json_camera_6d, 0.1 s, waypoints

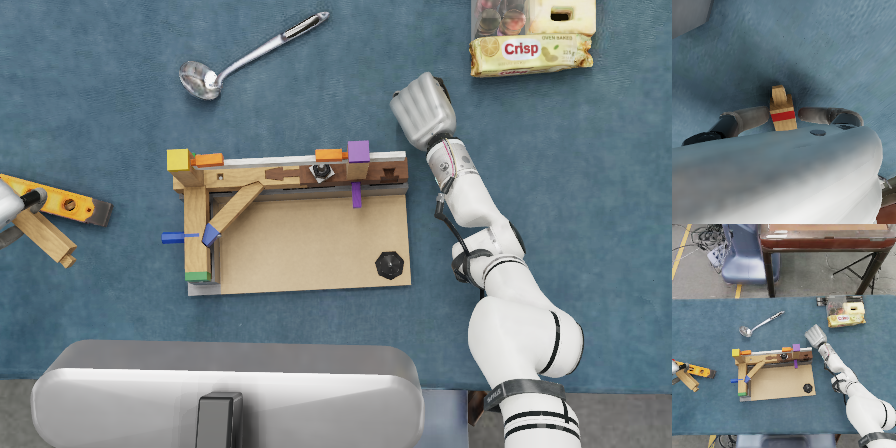R 142 -173 1159, 17 -4 98, -58 -81 7, 29, tips 3 97 119, -9 124 147, -17 78 93, -35 75 87, -51 83 81. L -408 -5 935, 28 15 95, 65 -76 -7, 25, tips -2 90 119, 19 115 149, 18 81 75, 34 84 74, 51 87 68. Camera 1136, 0 -15 -99
{"right": {"position": [0.142, -0.173, 1.159], "rotation": [-0.798, 0.580, 0.163, -0.577, -0.814, 0.072], "gripper": 0.029, "thumb": [0.003, 0.097, 0.119], "index": [-0.009, 0.124, 0.147], "middle": [-0.017, 0.078, 0.093], "ring": [-0.035, 0.075, 0.087], "little": [-0.051, 0.083, 0.081]}, "left": {"position": [-0.408, -0.005, 0.935], "rotation": [-0.705, -0.637, 0.311, 0.652, -0.755, -0.070], "gripper": 0.025, "thumb": [-0.002, 0.090, 0.119], "index": [0.019, 0.115, 0.149], "middle": [0.018, 0.081, 0.075], "ring": [0.034, 0.084, 0.074], "little": [0.051, 0.087, 0.068]}}

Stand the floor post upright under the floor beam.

{"right": {"position": [0.142, -0.172, 1.163], "rotation": [-0.791, 0.588, 0.169, -0.583, -0.808, 0.081], "gripper": 0.018, "thumb": [0.004, 0.098, 0.116], "index": [-0.009, 0.120, 0.146], "middle": [-0.017, 0.078, 0.093], "ring": [-0.035, 0.075, 0.087], "little": [-0.051, 0.083, 0.081]}, "left": {"position": [-0.408, -0.005, 0.935], "rotation": [-0.704, -0.638, 0.311, 0.653, -0.754, -0.070], "gripper": 0.000, "thumb": [-0.002, 0.089, 0.120], "index": [0.019, 0.115, 0.149], "middle": [0.018, 0.080, 0.075], "ring": [0.034, 0.084, 0.073], "little": [0.051, 0.087, 0.068]}}
